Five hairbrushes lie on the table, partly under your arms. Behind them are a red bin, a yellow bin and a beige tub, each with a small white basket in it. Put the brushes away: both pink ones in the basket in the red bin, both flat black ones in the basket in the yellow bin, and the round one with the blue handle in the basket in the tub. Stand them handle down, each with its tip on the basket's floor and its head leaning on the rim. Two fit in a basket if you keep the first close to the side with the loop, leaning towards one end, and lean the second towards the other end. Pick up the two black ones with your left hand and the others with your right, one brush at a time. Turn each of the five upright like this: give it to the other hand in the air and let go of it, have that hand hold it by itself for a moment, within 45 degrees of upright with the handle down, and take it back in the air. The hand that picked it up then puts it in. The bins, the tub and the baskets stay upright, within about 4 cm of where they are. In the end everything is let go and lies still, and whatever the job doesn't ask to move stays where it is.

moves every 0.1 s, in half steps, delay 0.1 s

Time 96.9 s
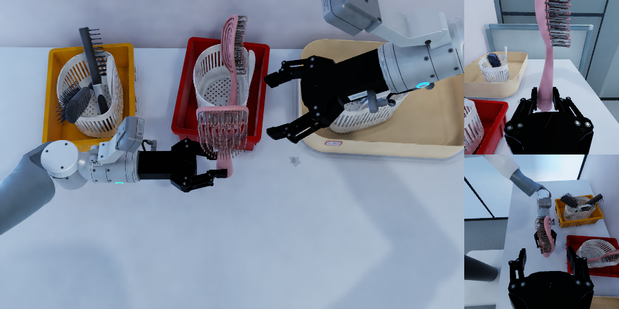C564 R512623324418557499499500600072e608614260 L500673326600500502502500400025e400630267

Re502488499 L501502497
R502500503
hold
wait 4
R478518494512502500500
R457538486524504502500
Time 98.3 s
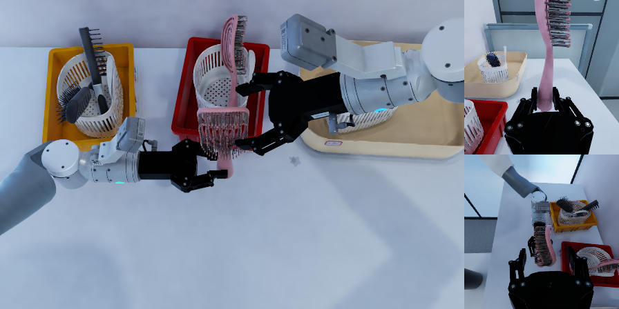C564 R502631324417556507501489599072e608617260 L500674326600500501501500400025e400630267

R482514497502500499460
R492508495502500499460
R498504497500500500460
R501502497500500500460
R501502497500498500469
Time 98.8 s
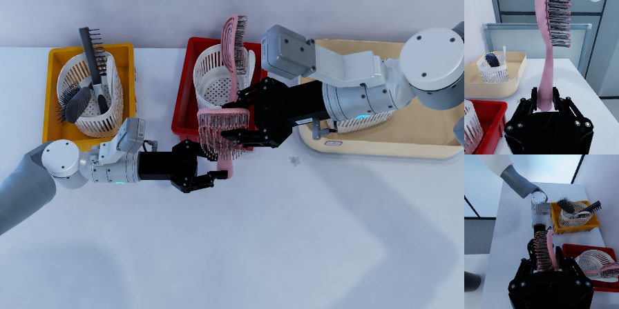C564 R499634323417556507501488599032e607618262 L501674325600500501501500400025e400630267

R501502497500498500469
R499500498497500499469
R498470501501506502490 L476498503499500498540
R497440507503512505490 L454498502499500498540
R497442507506512506471 L454504502501498502540
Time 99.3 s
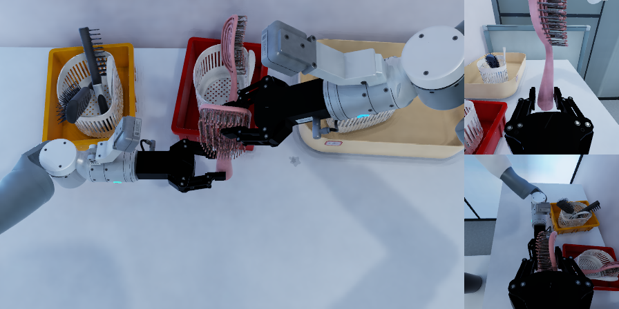C564 R498630323417555509504489599030e607618261 L498673325600499500500500400042e399630266

R497474514509520507472 L451502499499494503520
R493498520511530510472 L439496495499492503507
R494510517512532512490 L436492494499486505500
R493514516512532512490 L443490494499482505500
R491516517509532511490 L454488493499482505500
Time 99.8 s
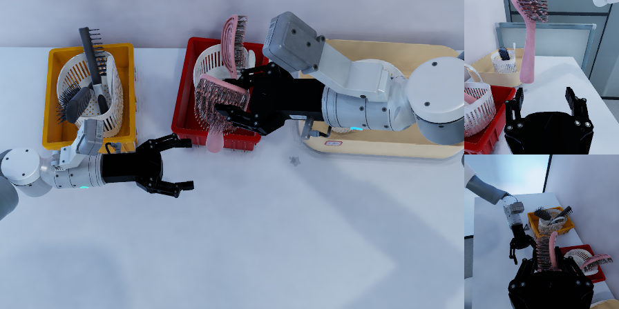C564 R497626329418546535530481594029e610622257 L485672326600502510510499400072e391627259

R491516517509532511490 L462488495499482505500
R491514517510532513490 L468486493499484505500
R490514515510532513490 L470488492499484505500
R488514514510532513490 L473488493499484505500e470490453
R485514514510532513490 L473490493499486505500e472492454
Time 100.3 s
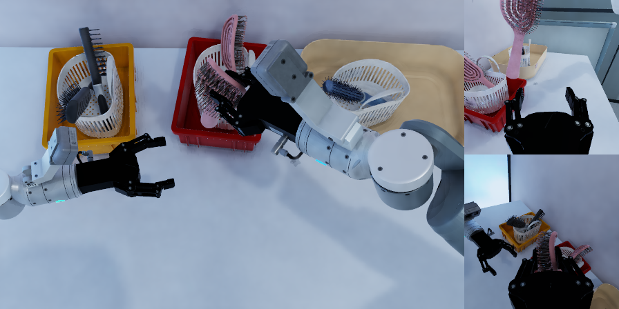C564 R496629337433531567563477574029e608633255 L475669325596507527527499404072e381621248

R485514514510532513490 L473490493498486504500
R485514514510530513490e454564516 L474492492498488504500
R484514516510530513490e445568517 L478490494499488503500
R484516516509532515490 L479492496500488504500
R484516516509532515490 L482494492499490505500
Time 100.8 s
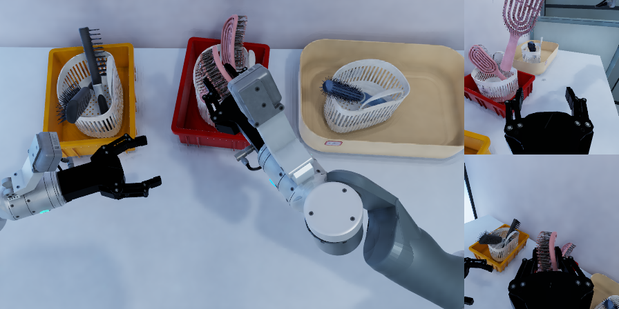C564 R495631342453517586584478550029e598646259 L470667325592510538538499408072e376619239

R485520518507532512490 L483492494498490504500
R486518520507532512490 L483494494499490503500
R486518520508532514490 L484496493499492503500
R487538529507528512490 L487498494499494503500
R487560536505522509490 L489496497499494503500
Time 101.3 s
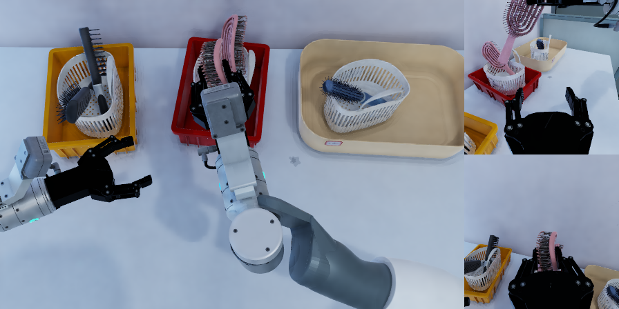C564 R493634348480504598597486520029e581658262 L465665324588513546547499411072e374617232

R494554529503516505490e451542480 L492498495
R498552527501506502490e469538475 L495498496499498503500
R500566531 L495500496499498503500
R505572536 L493498497500496500500
R502548522 L496500498
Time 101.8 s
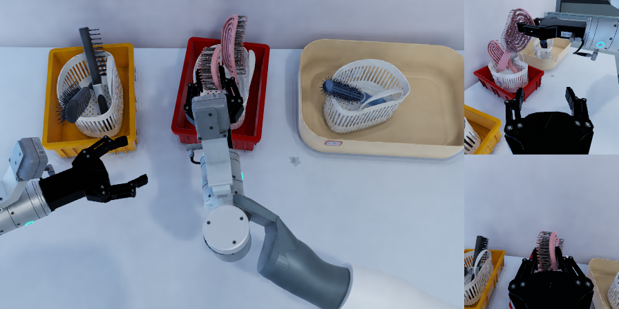C564 R492649356489501599599489511029e572666259 L464664324586514549550500413072e373616229

R504546523e488514488 L497500495
R502548527e486514488 L497500495499500503500
R507552524 L497502495
R507538519
R503532517
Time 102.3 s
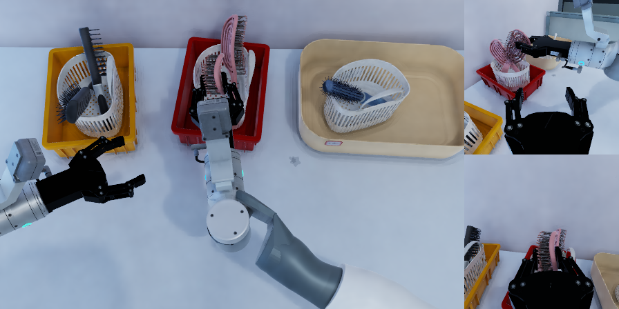C564 R493660362489501599599489511029e570668256 L463664324585515550551500414072e372615228

R504528514
R502522511
R501518509
R501514509
R500512507
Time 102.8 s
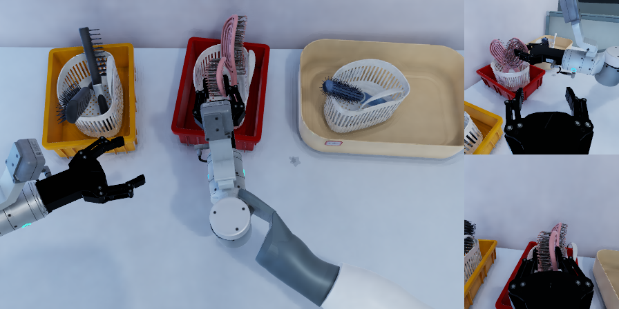C564 R494667365489501599599489511029e570669256 L463664324585515550551500414072e372615228

R500512507
R500512507
R500512507
R498506504
hold
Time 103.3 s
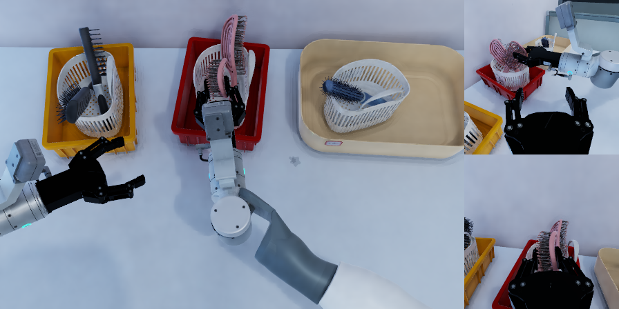C564 R494669366489501599599489511029e569669256 L463664324585515550551500414072e372615228

hold
hold
hold
R500500500500502500540
R500500500500502500540
R500500500500500500538
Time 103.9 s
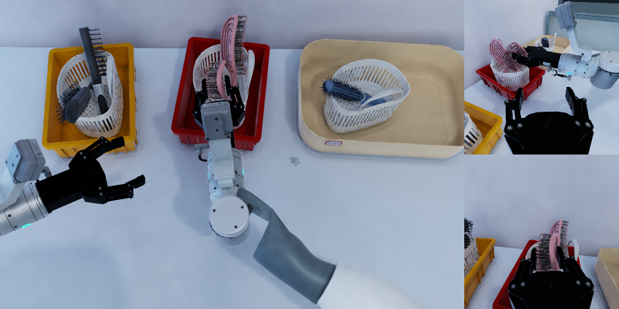C564 R494670366490501599599489511044e568669256 L463664324585515550551500414072e372615228

R503500501500500500518
R503500501500500500505
hold
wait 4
R503496470
R506492440
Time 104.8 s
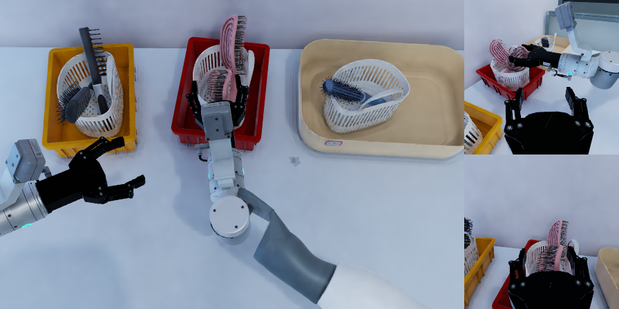C564 R494669365490501599599489510072e569669256 L463664324585515550551500414072e372615228

R503496435
R509490437495498499500
R515484435490496499500
R518476436491496501500
R531462447481492500500e542504465
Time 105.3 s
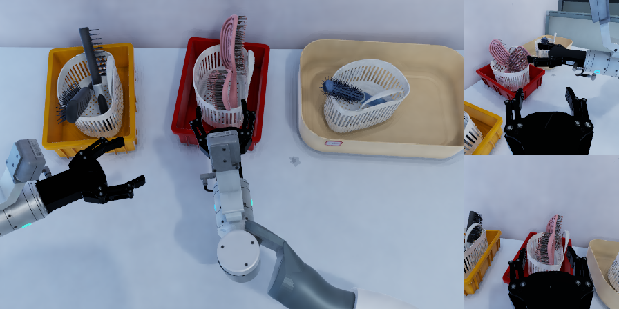C564 R497666349488506599599489512072e578671250 L463664324585515550551500414072e372615228

R541450455469488500500e545496471
R550434463470488501500
R548430467472488500500
R550428470471490499500
R549426473472490500500e489496516
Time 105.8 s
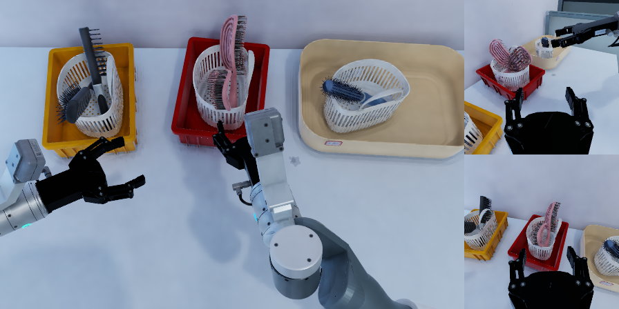C564 R507656338477535591596493526072e587668246 L463664324585515550551500414072e372615228

R547426477475490501500
R545432478475492501500
R528452493489496502500e571416544
R529474506e539454519
R507492503
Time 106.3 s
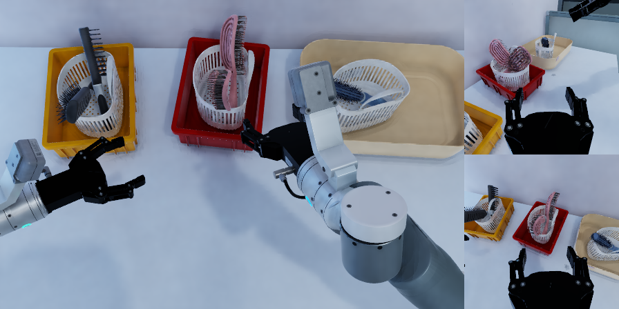C564 R515643332470552580594500535072e592659253 L463664324585515550551500414072e372615228

hold
hold
hold
hold
hold
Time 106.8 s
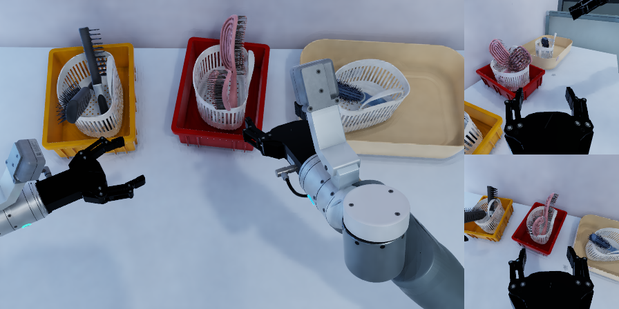C564 R516642332471552580594499535072e593658254 L463664324585515550551500414072e372615228

hold
hold
hold
hold
hold
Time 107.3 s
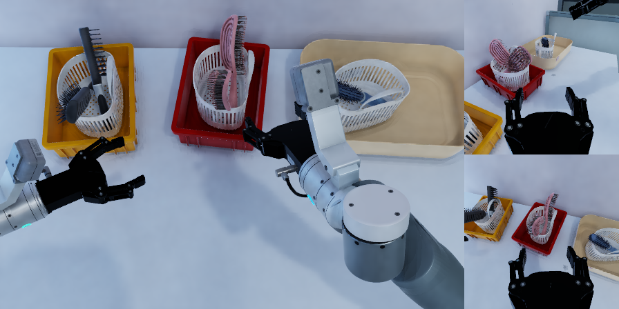C564 R516642332471552580594499535072e593658254 L463664324585515550551500414072e372615228

hold
hold
hold
hold
hold
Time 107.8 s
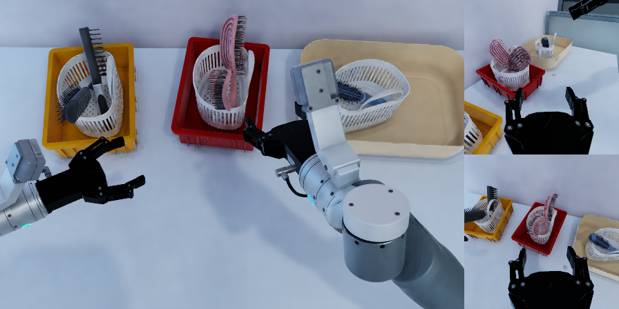C564 R516642332471552580594499535072e593658254 L463664324585515550551500414072e372615228

done
